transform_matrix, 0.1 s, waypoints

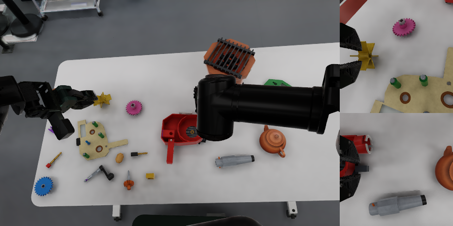R 452 -66 63, -1 -4 -100, -100 7 1, 20. L 573 355 71, 43 -34 -84, -34 80 -50, 20. Camera 155 -3 854, 42 9 -90, 3 -100 -9
right matrix: -0.069 -0.998 -0.009 0.452 -0.997 0.069 -0.038 -0.066 0.039 0.006 -0.999 0.063; gripper: 0.020
left matrix: -0.837 -0.341 0.427 0.573 -0.499 0.797 -0.340 0.355 -0.225 -0.498 -0.838 0.071; gripper: 0.020

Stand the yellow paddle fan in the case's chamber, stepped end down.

right matrix: -0.072 -0.997 0.001 0.452 -0.997 0.072 -0.036 -0.066 0.036 -0.003 -0.999 0.063; gripper: 0.021
left matrix: -0.841 -0.338 0.423 0.579 -0.491 0.805 -0.333 0.353 -0.228 -0.488 -0.843 0.062; gripper: 0.021
